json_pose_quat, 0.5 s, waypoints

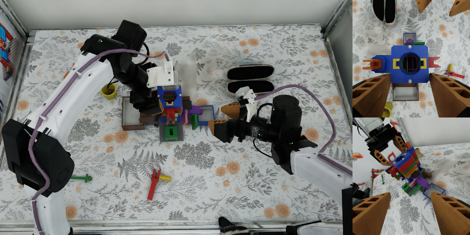R 327 -118 140, 44 84 -32, 72 -54 -44, 75. L 385 47 164, 1 -50 -87, -100 -3 0, 68. Camera 5 -2 845, 42 0 -91, -1 -100 -1
{"right": {"position": [0.327, -0.118, 0.140], "rotation": [0.415, -0.774, -0.244, -0.412], "gripper": 0.075}, "left": {"position": [0.385, 0.047, 0.164], "rotation": [0.179, 0.693, -0.674, 0.185], "gripper": 0.068}}

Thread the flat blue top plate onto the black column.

{"right": {"position": [0.327, -0.117, 0.140], "rotation": [0.412, -0.775, -0.243, -0.413]}, "left": {"position": [0.385, 0.047, 0.163], "rotation": [0.175, 0.696, -0.670, 0.188], "gripper": 0.083}}
